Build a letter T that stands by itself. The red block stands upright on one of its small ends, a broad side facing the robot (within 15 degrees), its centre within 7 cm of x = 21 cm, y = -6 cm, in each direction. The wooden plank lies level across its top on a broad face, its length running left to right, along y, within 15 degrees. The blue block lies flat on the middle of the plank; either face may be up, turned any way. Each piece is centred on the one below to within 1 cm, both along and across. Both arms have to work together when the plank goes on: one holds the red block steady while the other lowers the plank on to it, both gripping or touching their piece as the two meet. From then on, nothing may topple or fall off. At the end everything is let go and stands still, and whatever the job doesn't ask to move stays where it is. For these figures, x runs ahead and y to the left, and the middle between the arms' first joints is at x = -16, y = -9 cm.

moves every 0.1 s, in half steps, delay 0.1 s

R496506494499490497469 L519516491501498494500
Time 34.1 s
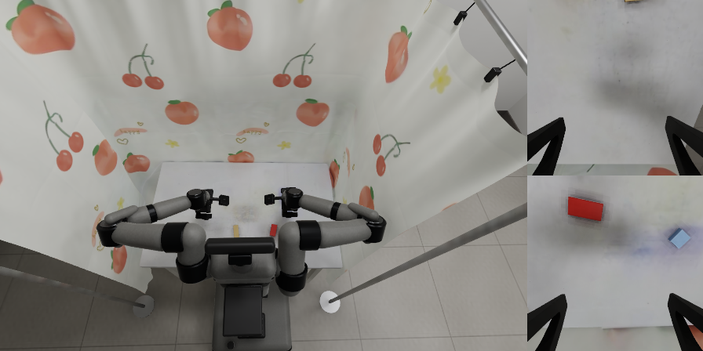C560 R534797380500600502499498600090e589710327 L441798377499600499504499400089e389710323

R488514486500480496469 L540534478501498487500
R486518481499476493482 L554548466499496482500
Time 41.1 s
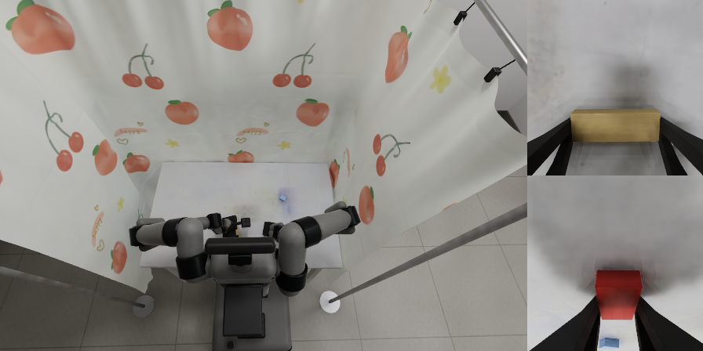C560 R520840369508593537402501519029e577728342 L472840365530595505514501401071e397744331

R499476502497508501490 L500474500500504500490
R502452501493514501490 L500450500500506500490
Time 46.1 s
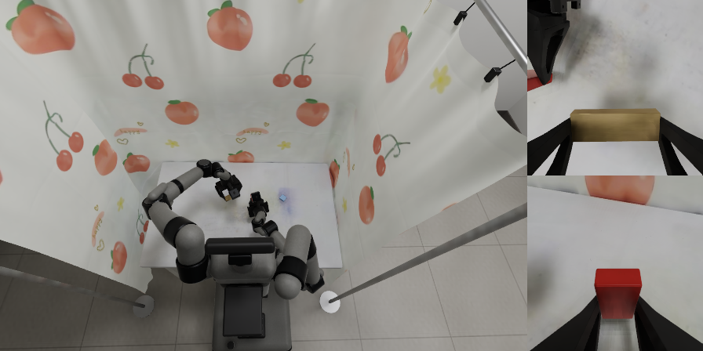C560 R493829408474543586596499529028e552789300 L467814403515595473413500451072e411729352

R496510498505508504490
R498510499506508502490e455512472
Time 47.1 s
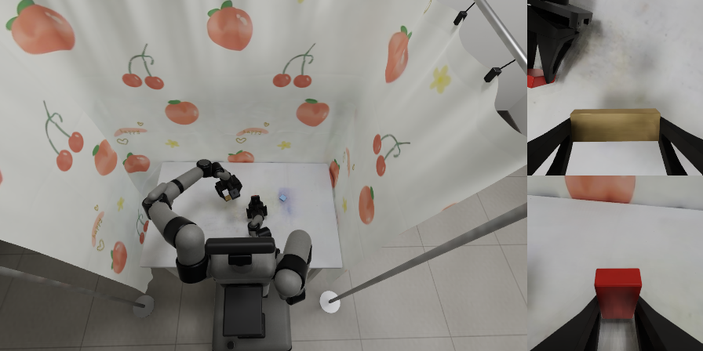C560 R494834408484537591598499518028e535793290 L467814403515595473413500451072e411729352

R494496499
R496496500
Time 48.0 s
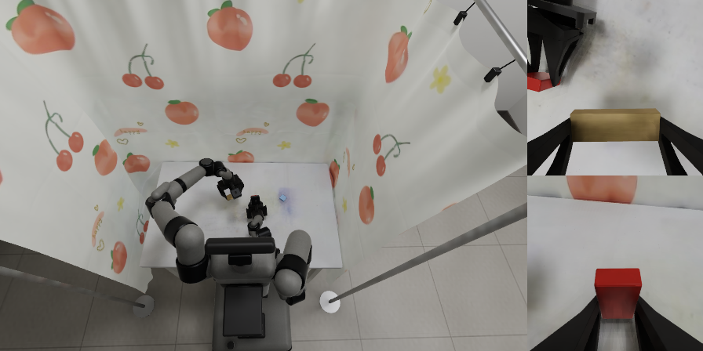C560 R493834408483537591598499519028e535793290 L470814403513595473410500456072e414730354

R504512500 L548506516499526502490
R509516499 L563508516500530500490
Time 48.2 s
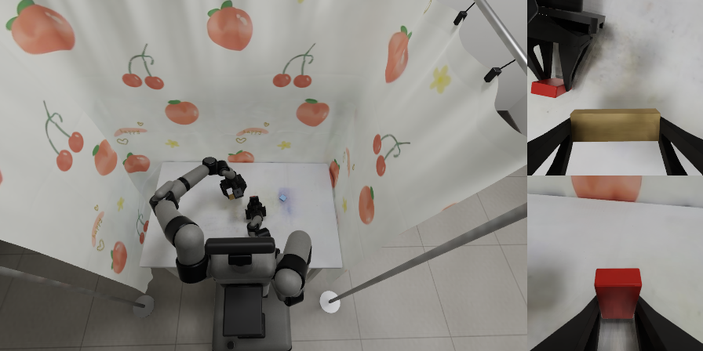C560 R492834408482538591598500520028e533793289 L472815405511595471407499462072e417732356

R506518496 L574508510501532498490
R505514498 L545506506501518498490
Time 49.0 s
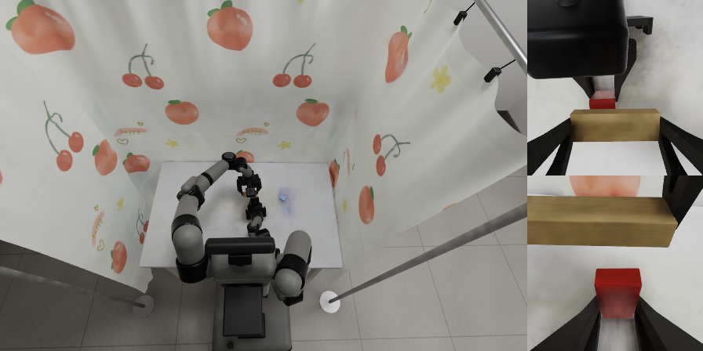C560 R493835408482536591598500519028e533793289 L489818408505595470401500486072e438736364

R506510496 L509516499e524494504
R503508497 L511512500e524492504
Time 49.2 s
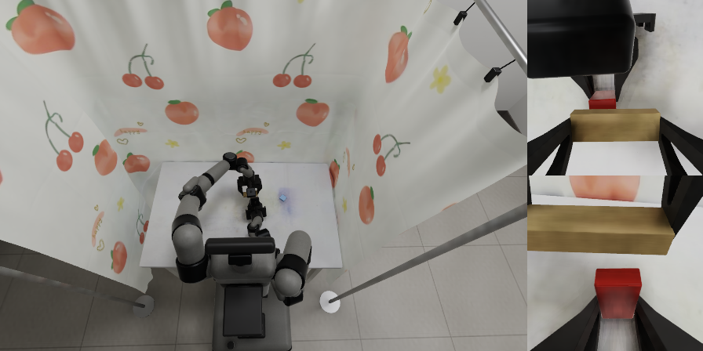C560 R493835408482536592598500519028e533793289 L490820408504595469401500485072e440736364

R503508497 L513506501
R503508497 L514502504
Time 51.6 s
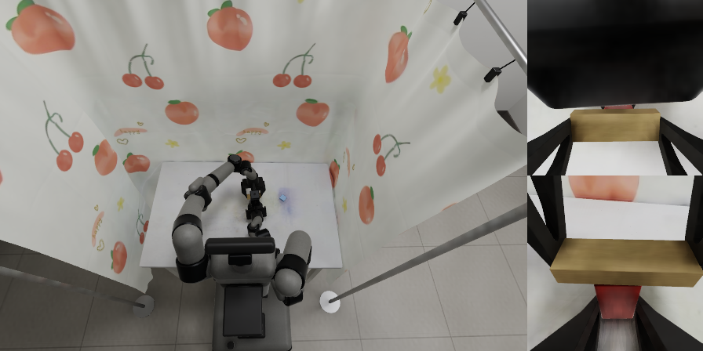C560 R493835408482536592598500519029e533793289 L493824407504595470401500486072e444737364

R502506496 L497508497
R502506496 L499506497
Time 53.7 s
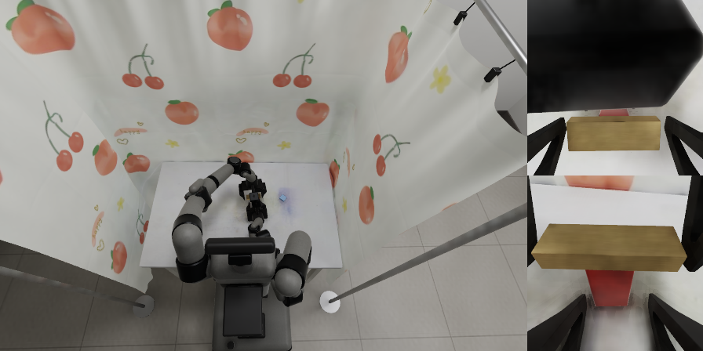C560 R495839407485539591598499517056e533793289 L493826406505595469401500485088e444739364

R492484508 L499496502
R491486505 L506494502
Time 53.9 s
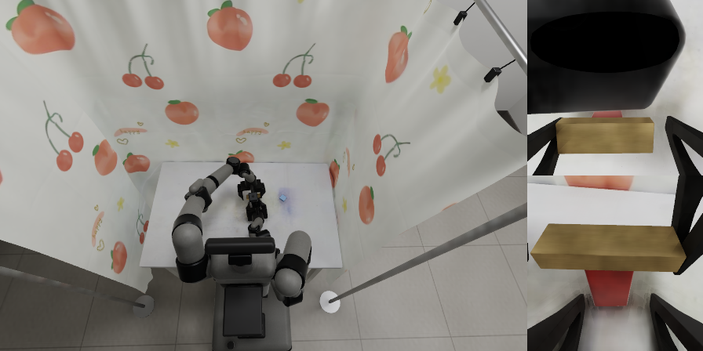C560 R494839407484539591598499517057e533793289 L492827406504595469401499485089e444739364

R496488505 L504496502
R501488494503494503500 L502480501
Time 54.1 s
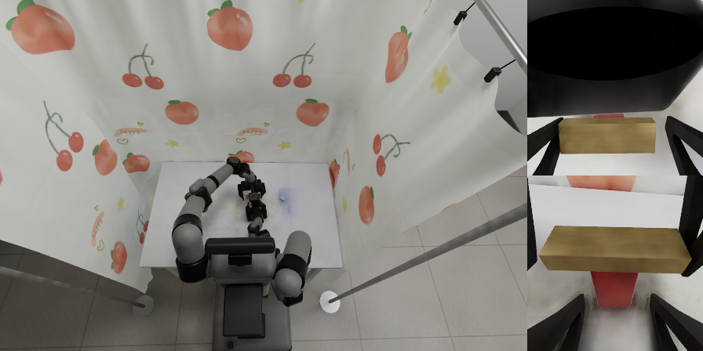C560 R494838407484539591598499518057e533793289 L492827406504595469401499485089e444739364

R503490484502488501500 L502462501
R510490472500480500500e520492463 L477452499504490502500
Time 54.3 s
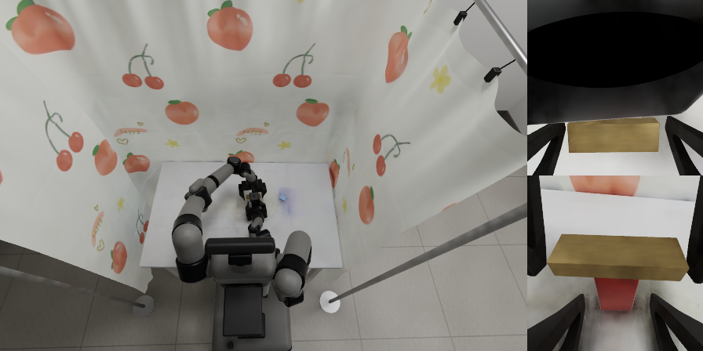C560 R493836406481537591598499521057e534793288 L494824405505595468401501486089e443738364

R514494462496476500500e528490455 L445454496507480503500
R518500473496486498500 L444476500505484504500
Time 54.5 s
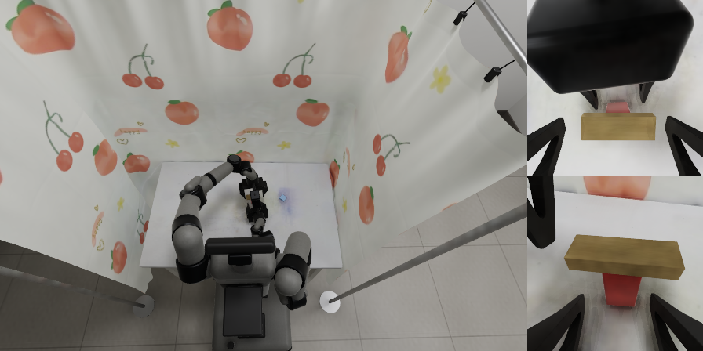C560 R494835404473537589596500529057e537792285 L493819404506595470401501483089e438734363

R520500485491488496500 L436486501505480504500
R528492490487484494500 L438486488506474502500
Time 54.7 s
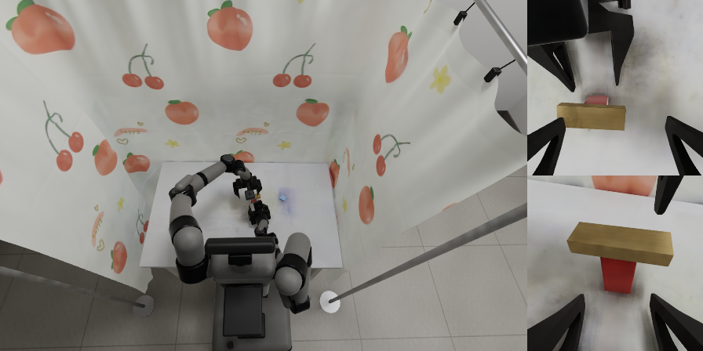C560 R495835401468540586594500535057e540791282 L486817405506596472403500477089e430730361

R530486496492488494500 L445488485506480501500
R530488502488488493500 L430490496507474503500
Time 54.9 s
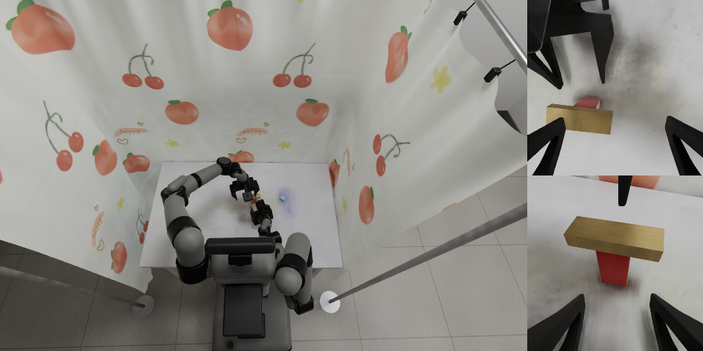C560 R498834400465544583592500539057e543791282 L482815402508596474404500471089e424727359

R533486505483486493500 L429490489507472503500
R538482512490488493500 L438492487506476502500
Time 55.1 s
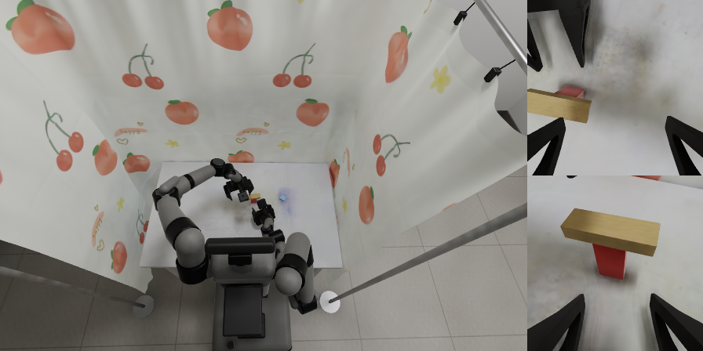C560 R500834399462550578590501544057e547790283 L476814401509597478407500463089e418724356

R536482513489488491500e553488534 L433492493505474504500
R536486507481486489500e558484542 L431490488507472505500
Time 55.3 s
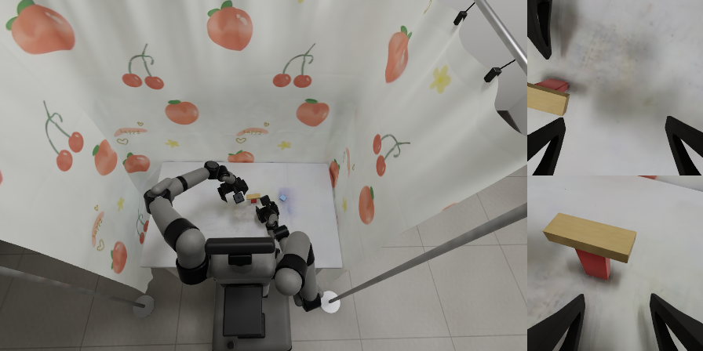C560 R503832400460554574588500548057e551789285 L470814400510598480411500455089e413720353

R539480517488488488500 L441492486506476502500
R539476521488488488500 L433492489506476502500
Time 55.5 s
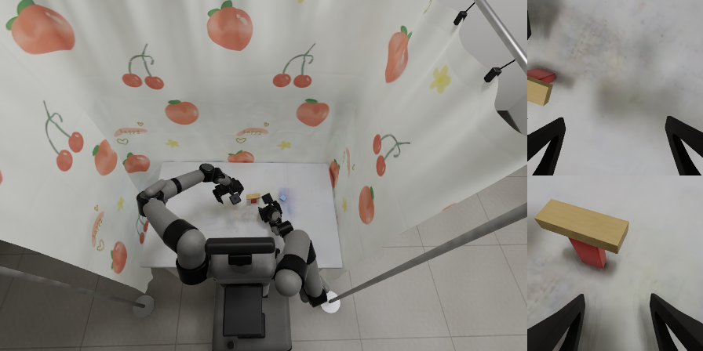C560 R507831400459561568586500552057e557788289 L464813398510598483415500448089e409717349

R538484512481486488500 L429490487507472505500
R540478519486490487500 L436492486505476504500
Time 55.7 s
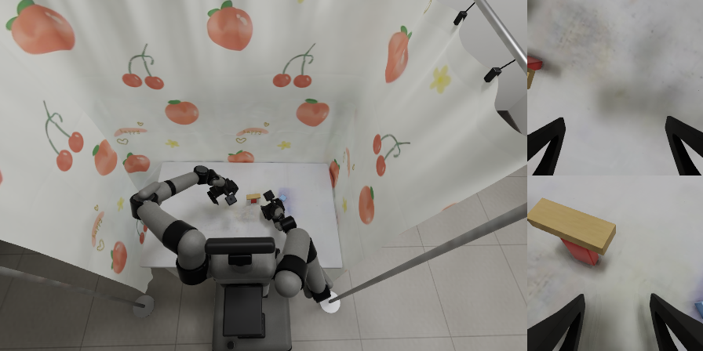C560 R510831401458567561583501556057e560786293 L458812397511598486419500441089e405714346

R538474523488490488500 L436492488505474504500
R539480517482486486500e554462562 L432490486507470505500
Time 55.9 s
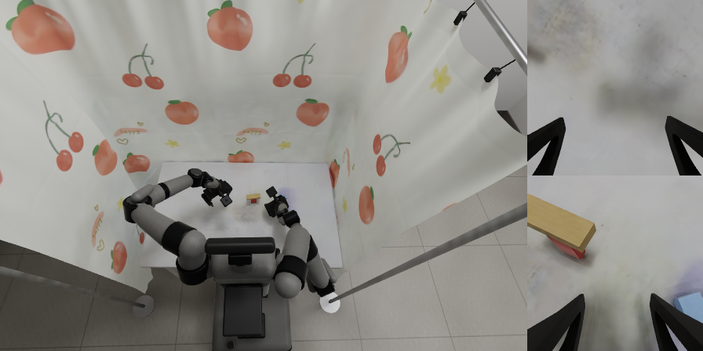C560 R514829402459572556581501559057e564784298 L452811396510599488424500435089e402711342

R542480518487488486500e551460559 L439492485505476504500
R547482522486488483500 L463496495503486503500
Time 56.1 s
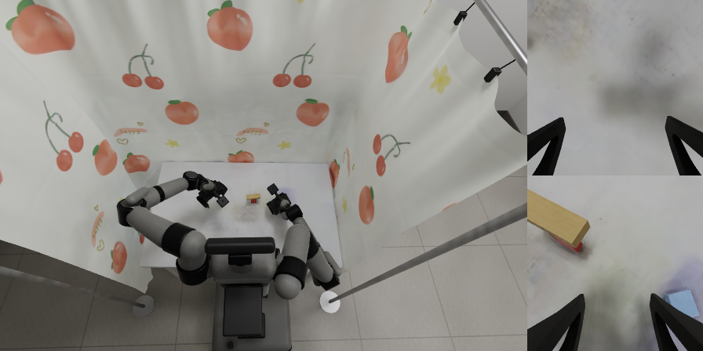C560 R518827404460577549578500563057e569781304 L446810394509599491430500428089e399709338

R550488515477486482500 L489498500
R556484522479484478500 L505498498
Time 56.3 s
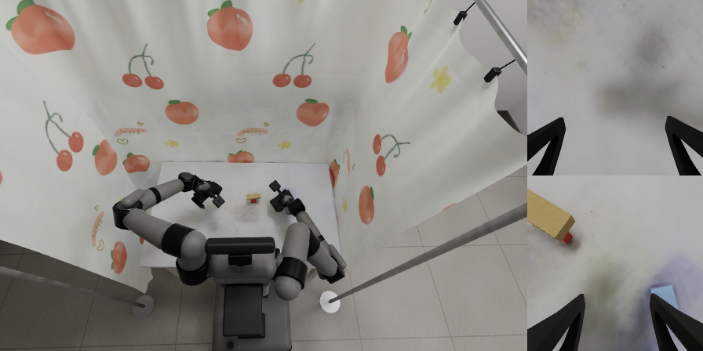C560 R522826405462583542575501566057e573777310 L442810393508599492433499425089e398708336

R552480527482482477500
R547492522482484477500
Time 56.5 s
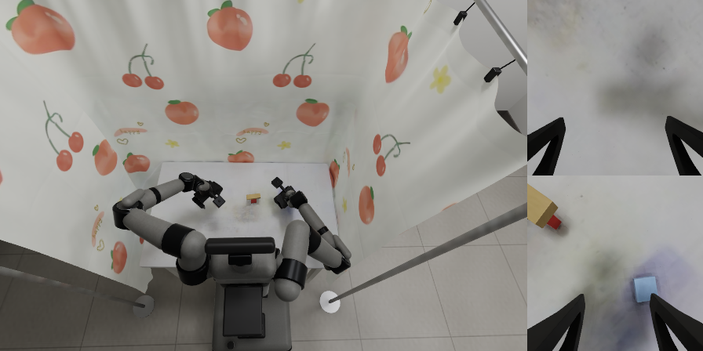C560 R527825406466588532570501571057e578770317 L442810393508599492433499425089e398708336

R548496525484486476500
R533494520492492483500
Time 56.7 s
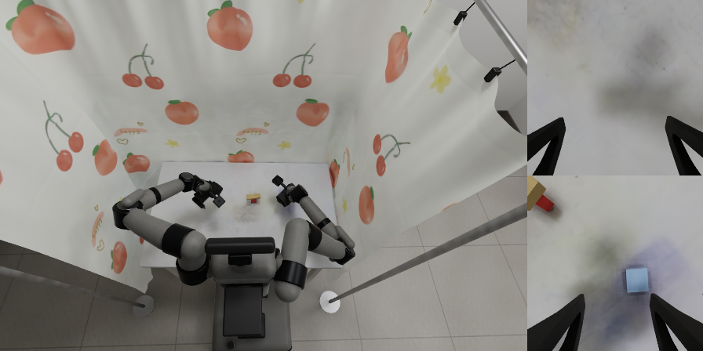C560 R530825407471593523566502575057e580764324 L443810393508599492433500425089e398708336

R516502518498496490500
R504518511498498495500
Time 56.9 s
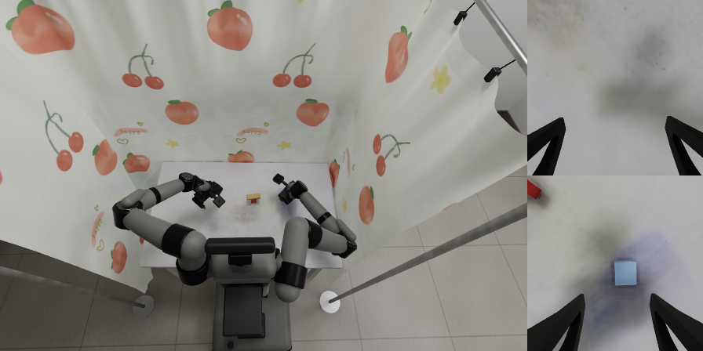C560 R533825409475595520564500577057e581760328 L443810393509599492434500425089e398707336

R499524506497498497500
R493514512499496497500e492492518
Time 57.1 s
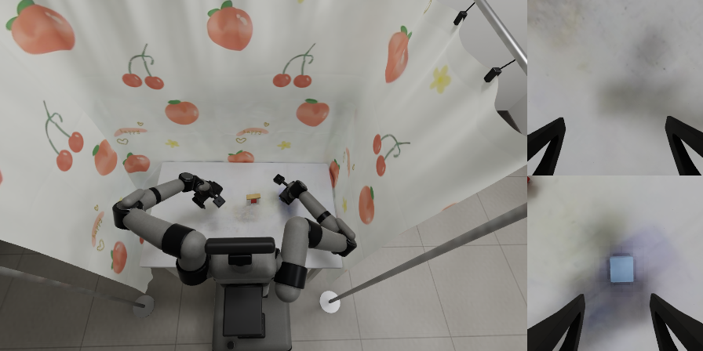C560 R534827409477596518564500577057e580759329 L443810393509599492434500425089e398707336

R496508515e495490517
R498504514503498499500
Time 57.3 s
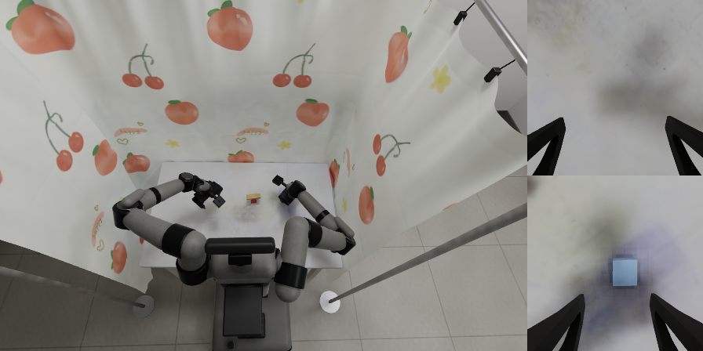C560 R534829409478596516563501578057e580759331 L443810393509599492434500425089e398707336

R495506511501498498500
R494510508
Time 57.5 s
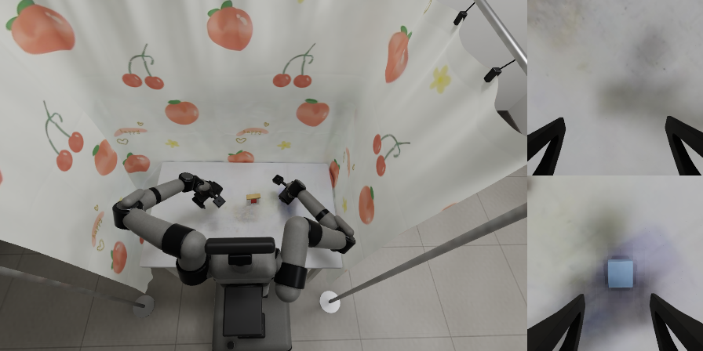C560 R534830410479596516562501578057e579758332 L443810393509599492434500425089e398707336

R495506511501498498500
R500504511
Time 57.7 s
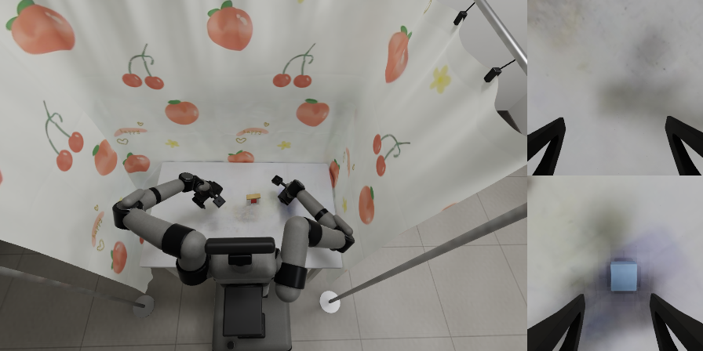C560 R534831410479597515562501578057e579758332 L443810393509599492434500425089e398707336

R497500507
R497500507
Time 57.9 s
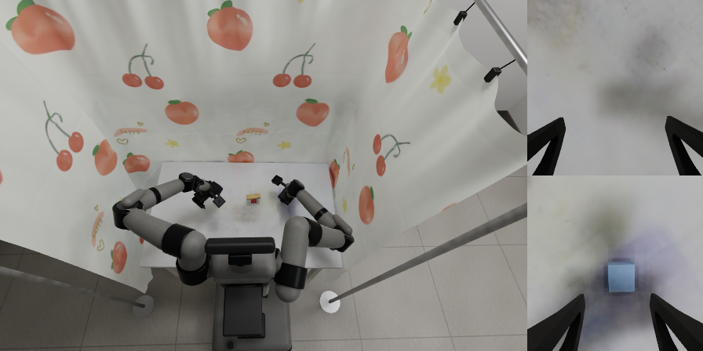C560 R534832410480597515562501578057e578758333 L443810393509599492434500425089e398707336

R497500507
R498498506
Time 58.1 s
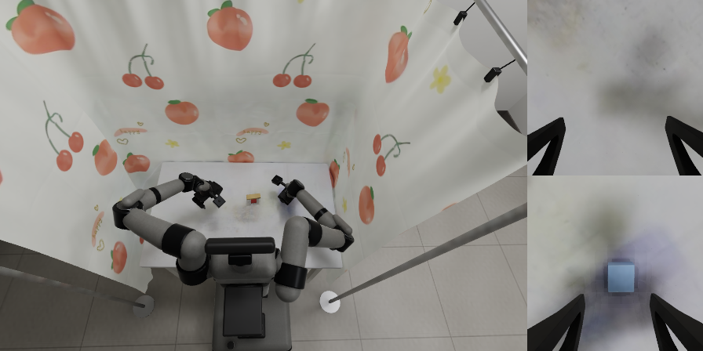C560 R534832410480597515562501578057e578758333 L443810393509599492434500425089e398707336

R496498505
R496498505
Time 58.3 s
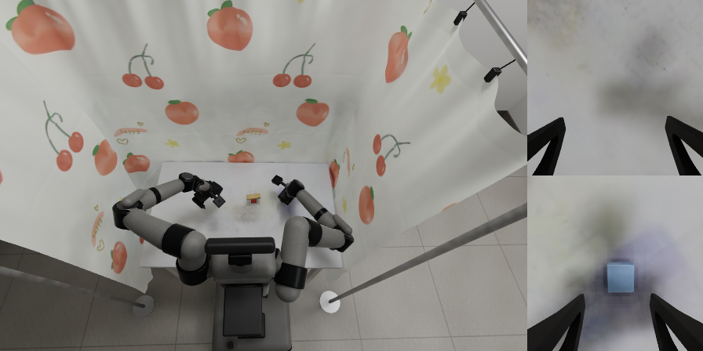C560 R534832410480597515562501578057e578758333 L443810393509599492434500425089e398707336

R498498506
R498498504
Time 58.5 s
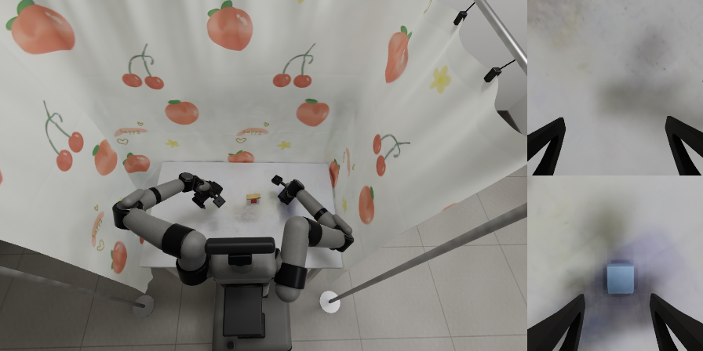C560 R534832411480597516562500579057e578758333 L443810393509599492434500425089e398707336

hold
hold
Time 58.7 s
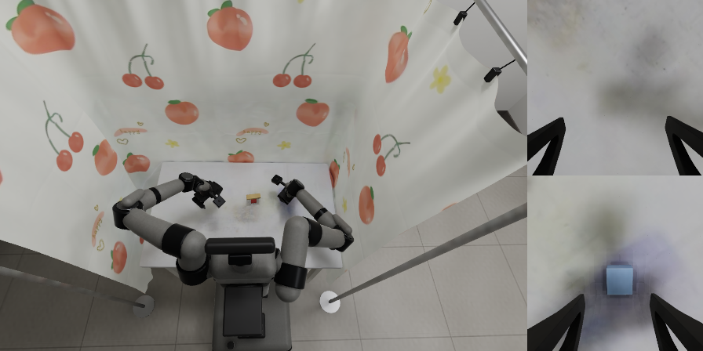C560 R534831411479597516562500579057e578758333 L443810393509599492434500425089e398707336

hold
R497514503
R495522507
R493524506
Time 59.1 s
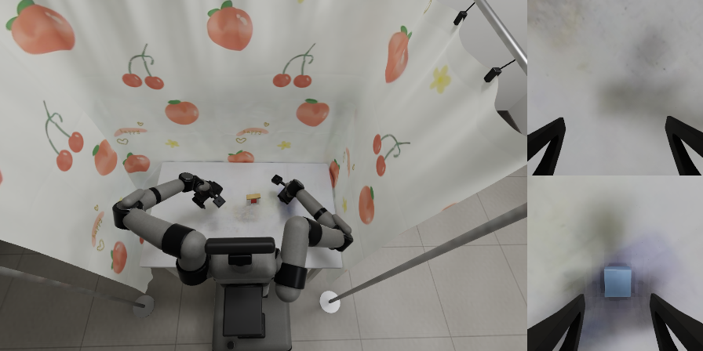C560 R534833412480597516562500579057e577759334 L443810393509599492434500425089e398707336

R495518507
R496514505
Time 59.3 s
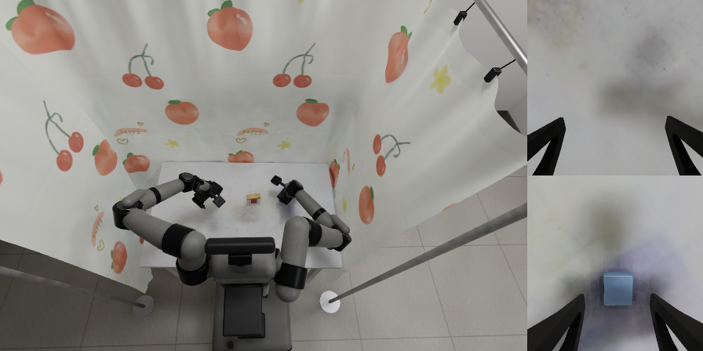C560 R533835412480597516562500579057e576760334 L443810393509599492434500425089e398707336

R497512503
R497510501
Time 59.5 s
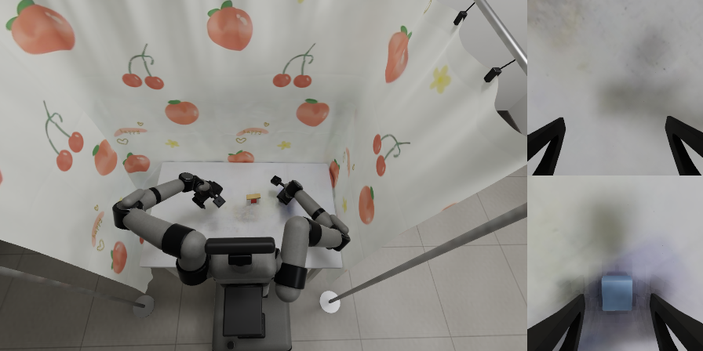C560 R533837413479597516562500579057e576761334 L443810393509599492434500425089e398707336

R497510501
R497512501
